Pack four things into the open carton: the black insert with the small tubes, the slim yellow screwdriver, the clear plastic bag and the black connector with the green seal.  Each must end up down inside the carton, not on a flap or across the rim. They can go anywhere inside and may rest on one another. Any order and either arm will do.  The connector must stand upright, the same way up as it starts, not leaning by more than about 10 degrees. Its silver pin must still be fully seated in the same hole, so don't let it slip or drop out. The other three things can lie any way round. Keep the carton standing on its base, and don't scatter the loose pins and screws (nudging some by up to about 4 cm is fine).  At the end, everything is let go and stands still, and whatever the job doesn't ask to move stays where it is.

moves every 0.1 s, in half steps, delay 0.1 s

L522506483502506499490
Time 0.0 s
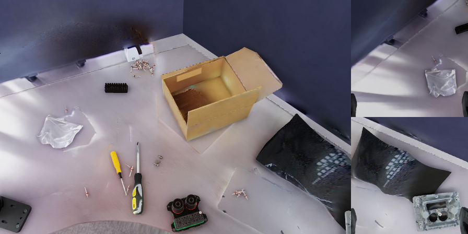C561 R602631298515589543595499469098 L391631364514588545595500470098

L544514467502512499490
L565516453506518498485
L569506452511518496490
L564500457513514496495
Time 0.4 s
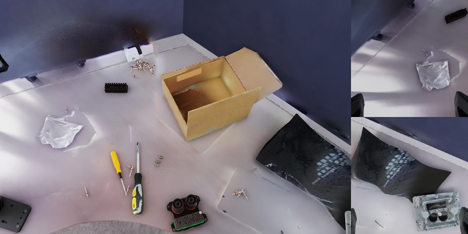C561 R602631298515589543595499469098 L400635356519589541591500459080

L563502462513512494490
L565506465513512494490
L567510465511512495495
L550502478511506495500
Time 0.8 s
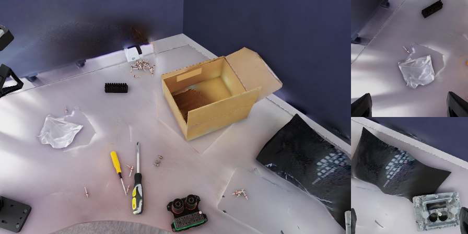C561 R602631298515589543595499469098 L411638347525588540585500447070

L548500479512504492490
L553502475512506492490
L565506465512510492495
L551500476510506491500
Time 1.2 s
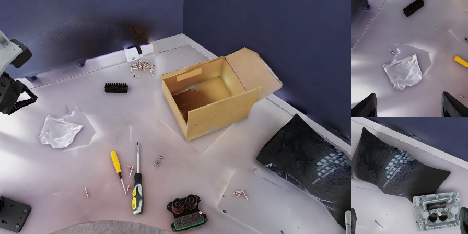C561 R602631298515589543595499469098 L420641340529587539580501439061

L550500480510504491490
L556502477510504491490
L568506464512510490494
L553502475510506491500
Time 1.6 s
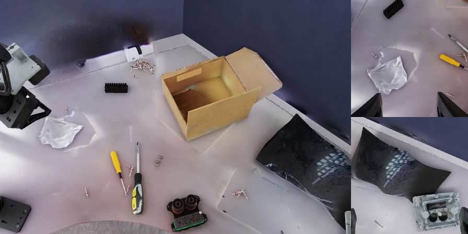C561 R602631298515589543595499469098 L429644333533586538574501432051

L552502480509504489500
L560502477509504489500
L573510467509510489500
L560508477508506491500
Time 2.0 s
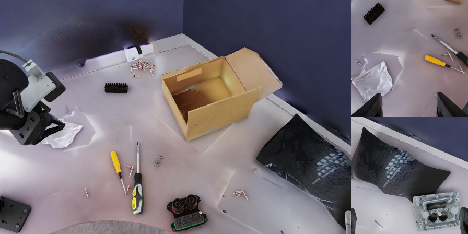C561 R602631298515589543595499469098 L438646326539585537568501426051

L561508479507506489500
L566508475507506489500
L577512466507512489500
L563510474505508490500
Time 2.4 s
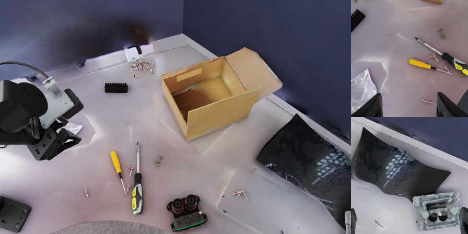C561 R602631298515589543595499469098 L447649320543584535561502421051

L562510477505508490500
L567510473507508487500
L580514461507514487500
L565512472505510490500
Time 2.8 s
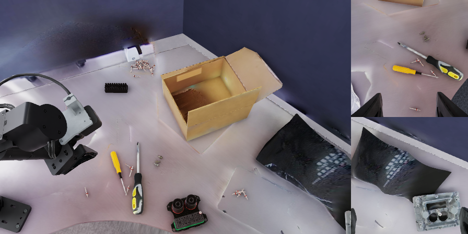C561 R602631298515589543595499469098 L455653314547582532555502416051

L567510473505508488500
L571510472505510488500
L582516460505514488500
L566512469505510490500
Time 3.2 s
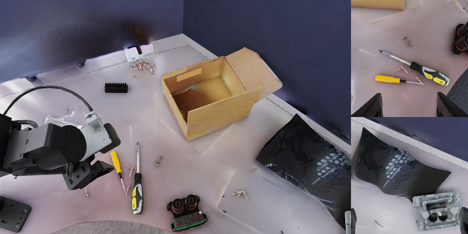C561 R602631298515589543595499469098 L465657308550582529548502412051

L568510470505510488500
L572510469504512486500
L582518462504516486500
L568512469505512488500
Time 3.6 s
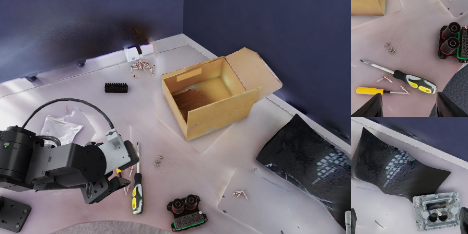C561 R602631298515589543595499469098 L473662302553581526542502409051

L570512468504514486500
L575512464504514484500
L586522459504518486500
L571516465503514489500
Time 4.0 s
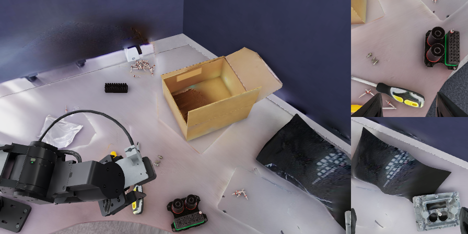C561 R602631298515589543595499469098 L482668297556580523536502407051

L567514473502512487500
L562506479499510484500
L562508479499510484500
L556512478500510485500
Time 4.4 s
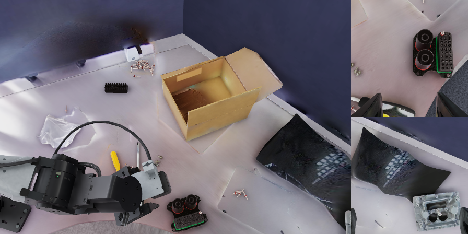C561 R602631298515589543595499469098 L488673294557579521531503405051

L547506481500508487500
L538504486499506490500
L531506491499504490500
L527508492500504492500
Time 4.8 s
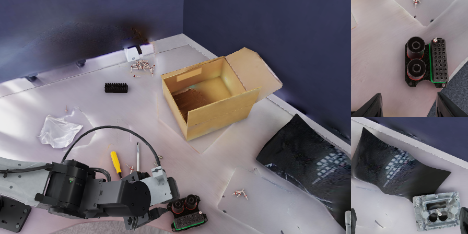C561 R602631298515589543595499469098 L492676293560578520529502404051

L523512493500504494500
L519518494501504496500
L517522495
L515520495
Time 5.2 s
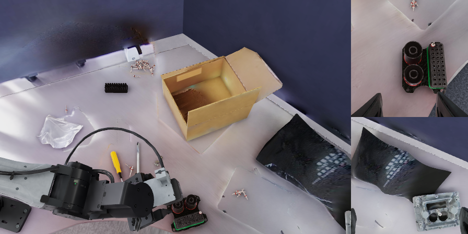C561 R602631298515589543595499469098 L493678292561577520529502404051

L515512495
L513506496
L511502496
L511504496
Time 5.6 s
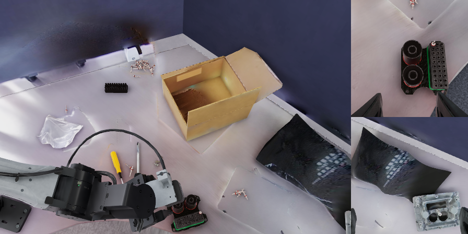C561 R602631298515589543595499469098 L494679292561577520529502404051

L510504497
L510504497
L510504497
L510504497
L510504497
L510506497
L510504497
L508504498
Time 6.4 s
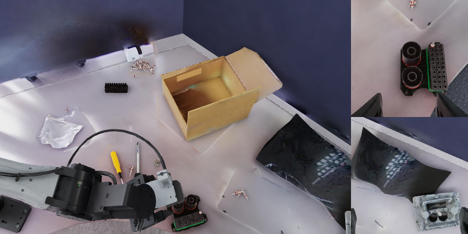C561 R602631298515589543595499469098 L495679292562576519528502404051

L506504498
L506504498
L506504498
L506504498
L506504498
L504502499
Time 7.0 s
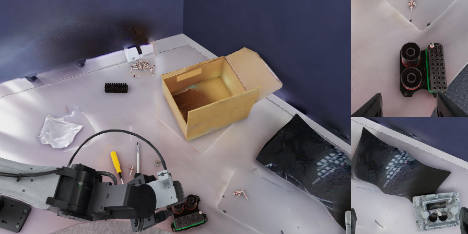C561 R602631298515589543595499469098 L495679292562576519528501404051

hold
hold
hold
L509512501
L518524503500498500500
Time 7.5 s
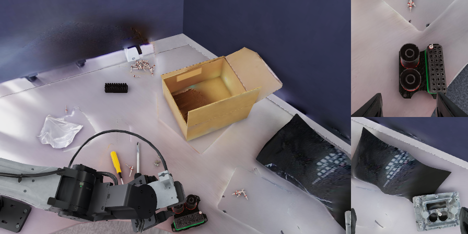C561 R602631298515589543595499469098 L496680292562576519528501404051

L524534503
L524532503
L522518504
L521508502498498494500
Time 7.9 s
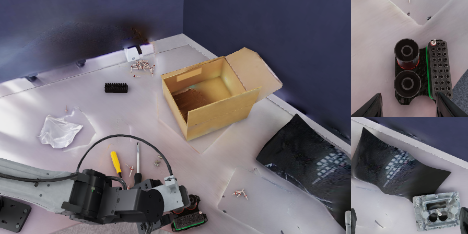C561 R602631298515589543595499469098 L498687292560578519527502404051

L520504502498498494500
L518506505
L514506506
L514506506
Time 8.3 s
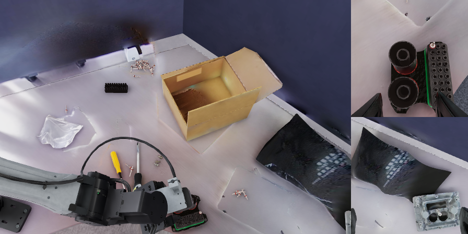C561 R602631298515589543595499469098 L499689291561577519527502404051

L515506508
L513504509
L509502510
L507496508
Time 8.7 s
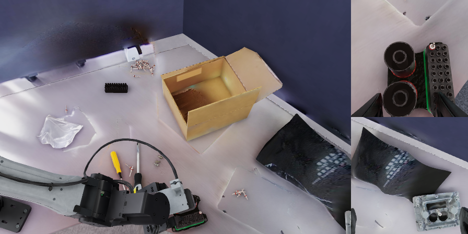C561 R602631298515589543595499469098 L500691291561577518527501404051

L505494509
L505496509
L504496507
L505496509
L505496509
L505496509
L505496509
L505496509
L504496507
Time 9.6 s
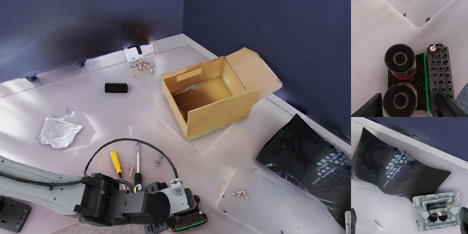C561 R602631298515589543595499469098 L501691292562577519528501404051

L503496503
L504494501
L504494499
L504494499
L504494499
L504494501
L504494499
L504494499
L504496499
L504494499
L504494499
L504494499
L504496501
L504494499
L505494503
L504496507
L506494506
L506494505
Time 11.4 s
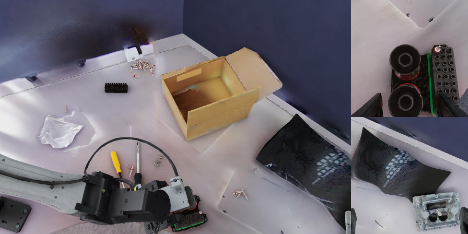C561 R602631298515589543595499469098 L501691293561577519528501404051

L505494503499502498495
L504494501499502498495
L504496501499502498494
L504494501501500497494
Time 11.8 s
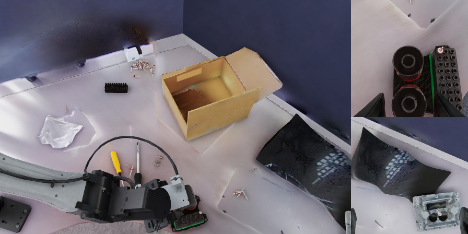C561 R602631298515589543595499469098 L501691293561577519528501404044

L504496499501500497494
L504496499501500497494
L502496499499500498494
L502496499500500500494
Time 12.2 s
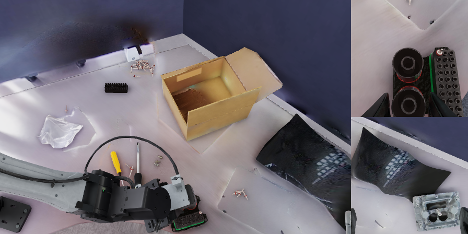C561 R602631298515589543595499469098 L501691293562576519528501404035

L500498500500500500494
L500498500500500500494
L500498500500500500494
L500498500500500500494
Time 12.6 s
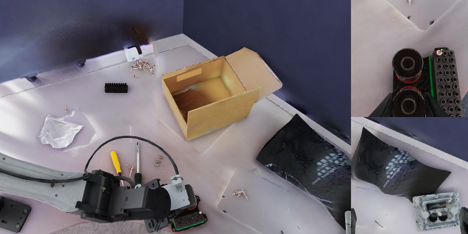C561 R602631298515589543595499469098 L501691293562576518528501404028

L500498500500500500494
L500498500500500500495
L500498500502500499507
hold
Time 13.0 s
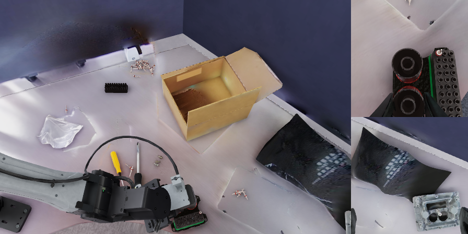C561 R602631298515589543595499469098 L501691293562576518528501404027

hold
L500482500
L500464500
L500436500
L502406499
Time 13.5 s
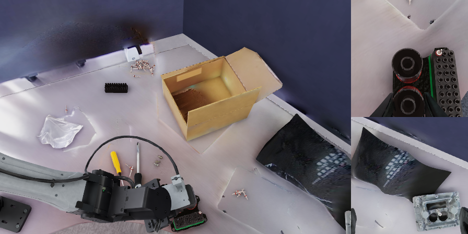C561 R602631298515589543595499469098 L501690293560578519528502404027

L507372515
L506344527500496492500
L505336557499494490500
L501344577500492492500
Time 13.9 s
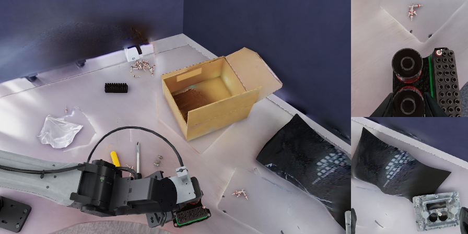C561 R602631298515589543595499469098 L504674297561577520529501404027

L494366594499490498500
L490384597500492500500
L488400596501492502500
L489418591499494503500
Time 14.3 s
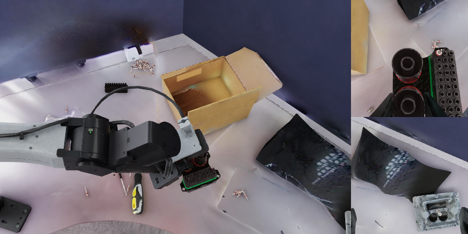C561 R602631298515589543595499469098 L505653314562574525537500407027

L490444583500496506500
L490464574498496507500
L488474571498498507500
L490472570497498505500
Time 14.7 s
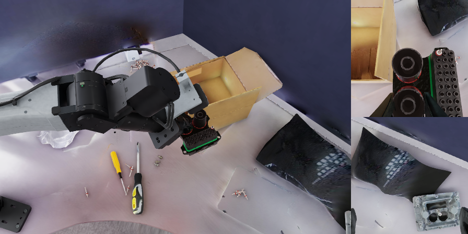C561 R602631298515589543595499469098 L505646329559575528542501409027

L493472552
L494474556499498498500
L493480559497496499500
L496482562
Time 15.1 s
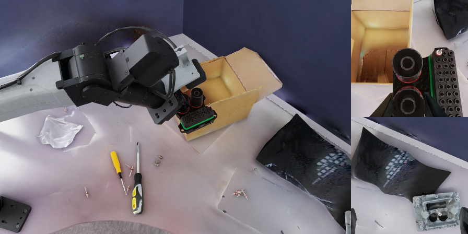C561 R602631298515589543595499469098 L503643340557576530545501411027

L497490572499494498500
L496500575499494498500
L499504563499494498500
L506520559499494498500
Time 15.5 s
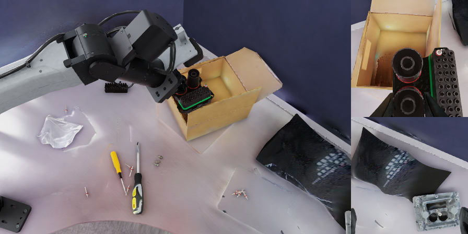C561 R602631298515589543595499469098 L502644354554577533550501413027

L511532555501492496500
L514522538500496494500
L522528529501494491500
L524534524501494491500
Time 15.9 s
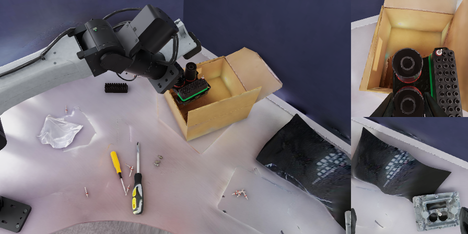C561 R602631298515589543595499469098 L502650361552578535554502416027

L527542521502494493500
L523536520502492493500
L522528518502492493500
L518518517503492491500
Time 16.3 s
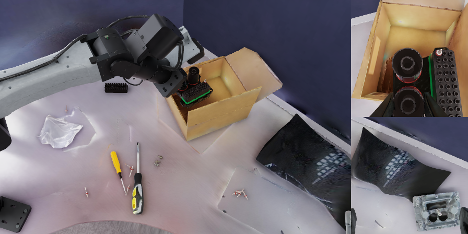C561 R602631298515589543595499469098 L504658362551579535555502416027

L517512516503492491500
L515512514504492492500
L514510512502492493500
L514512512502492493500
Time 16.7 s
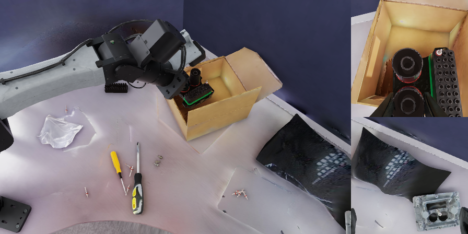C561 R602631298515589543595499469098 L506660364551578536556501417027

L514516510502492493500
L511514509503494495500
L511510507501494496500
L510502505503496495500
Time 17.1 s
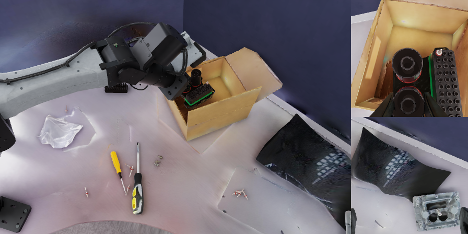C561 R602631298515589543595499469098 L506663364551578537558501418027

L509498503502496493500
L509494503502496493500
L509494503503496495500
L507492502503498495500
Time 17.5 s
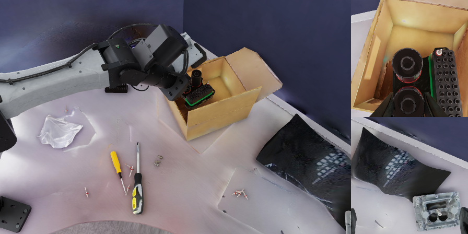C561 R602631298515589543595499469098 L506663365551578537558501419027

L507492502503498495500
L509492501503498495500
L509492501503498495500
L509492501503498495500
L509492501503498495500
L509492501503498495500
L507492502
L505494503
L503496501
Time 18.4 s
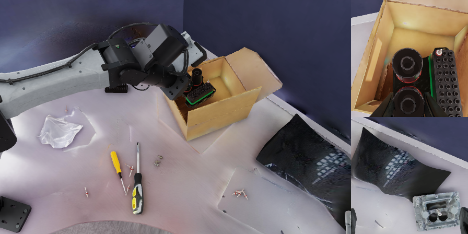C561 R602631298515589543595499469098 L507663365551577539559501419027

hold
hold
hold
hold
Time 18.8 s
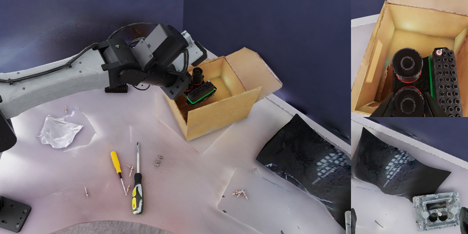C561 R602631298515589543595499469098 L507663366552576539559501419027

hold
hold
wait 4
L521496514499506498500
L540494529499512498500
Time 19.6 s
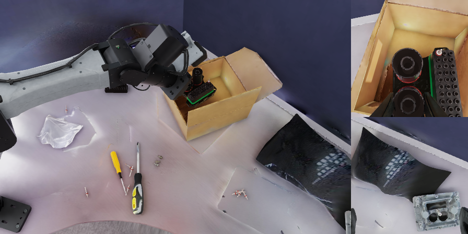C561 R602631298515589543595499469098 L507663366552576539559501420027

L562508544499520498500
L562528550499524503500
L537538537496522508500
L524562522495520510500
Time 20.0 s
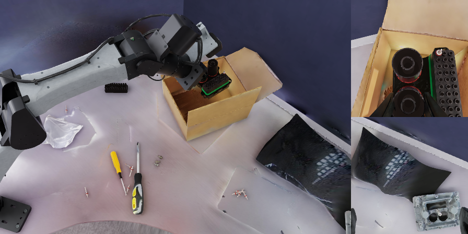C561 R602631298515589543595499469098 L519664374557573537554501416027

L518574509493518511500
L518562505495516506500
L519566507497512503500
L513564509498510501500
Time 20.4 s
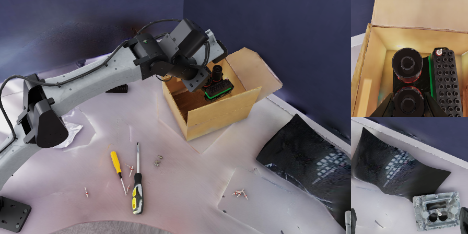C561 R602631298515589543595499469098 L521675375555577532549501413027

L514548510499506498500
L512550511499506498500
L512544511501506496500
L509544510499506496500
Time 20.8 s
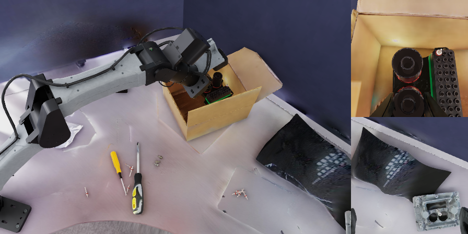C561 R602631298515589543595499469098 L523682376556577531548501412027

L507538508499506498500
L509522510501506496500
L509520508501504496500
L504530505
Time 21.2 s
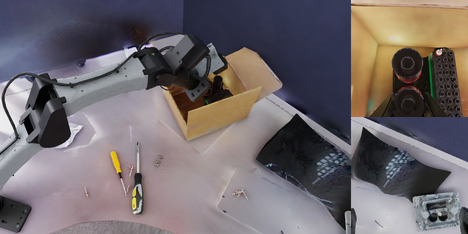C561 R602631298515589543595499469098 L523686377557576531547501412027

L501532504
L501526504
L501526504
L501526504
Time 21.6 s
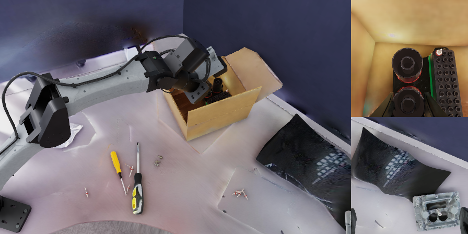C561 R602631298515589543595499469098 L523689377556577531547501412027

L501520504
L501512504
L499512504
L499512503
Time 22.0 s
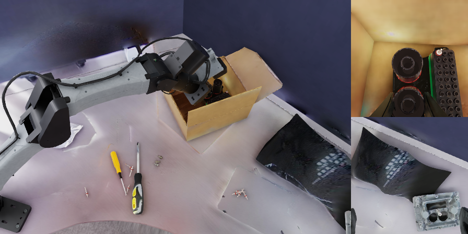C561 R602631298515589543595499469098 L524690377557576532547501412027

L499512503
L499512503
L499512503
L499512503
L499512503
L499512503
L499512503
L501512502
L500512500
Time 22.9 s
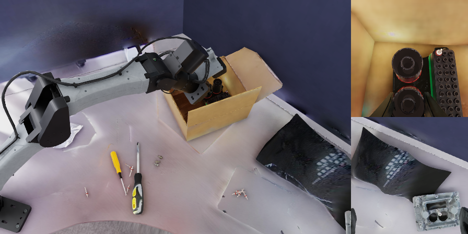C561 R602631298515589543595499469098 L523690377557576531547501412027

L501512497
L501510497
L500510500
L500512500
L501510497
L500510500
L499512498
L500510500
L500510500
L499510498
L499512498
L499512498
L499514498
L499518498
L499520498
L497524499
L497524497
